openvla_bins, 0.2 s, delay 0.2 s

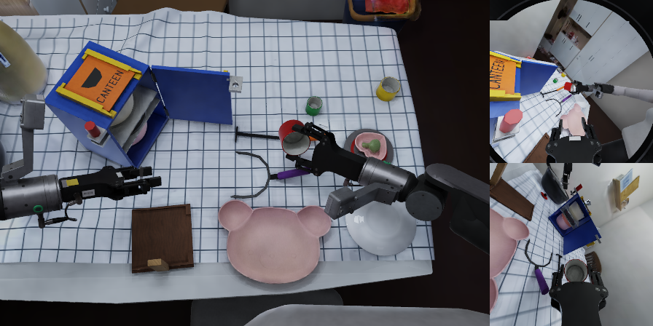R 103 -39 796, -84 -39 38, 14 -83 -54, 58. L -167 23 686, 89 -14 44, 46 33 -82, 50. Camera 856, 0 -37 -93

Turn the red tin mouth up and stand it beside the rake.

123 111 145 89 128 143 187 91 134 142 139 109 132 141
